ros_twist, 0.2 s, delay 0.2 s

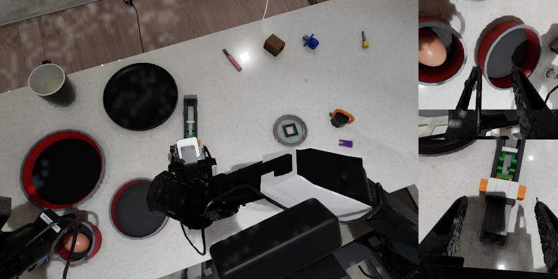R 376 15 56, 78 -21 -58, -26 -96 -1, 63. L 319 291 136, 31 -35 -89, 34 -83 44, 27. Camera 186 51 718, 29 -13 -95, -41 -91 0

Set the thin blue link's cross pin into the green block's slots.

right_twist: {linear: {x: 0.006, y: -0.004, z: -0.002}, angular: {x: 0.01, y: 0.00, z: -0.03}}
right_gripper: {position: 0.063}
left_twist: {linear: {x: -0.020, y: 0.092, z: -0.035}, angular: {x: -0.15, y: 0.47, z: 0.47}}
left_gripper: {position: 0.028}
